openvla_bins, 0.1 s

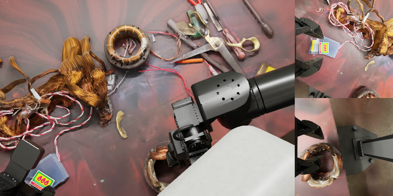R 103 154 1111, 8 43 90, -96 28 -5, 51. L -256 192 1052, 13 -2 99, 85 52 -10, 57. Camera 1154, 0 -20 -98

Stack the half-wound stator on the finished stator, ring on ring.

128 128 129 129 128 127 32 128 128 128 128 128 128 160
